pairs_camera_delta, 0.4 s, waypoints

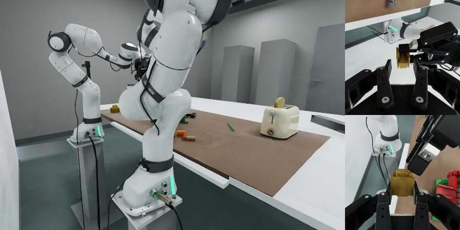R -173 -195 1029, -57 62 54, 62 -11 78, 37. L -189 -229 1061, 17 70 -69, 52 -66 -54, 44. Camera 327, 0 -98 -22

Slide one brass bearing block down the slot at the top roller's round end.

R: position x=+0 y=-1 z=+0 rotation rx=-0.1 ry=+0.0 rz=+0.0 grip=-37 | L: position x=-1 y=+20 z=-27 rotation rx=-0.3 ry=-1.5 rz=+0.5 grip=+1
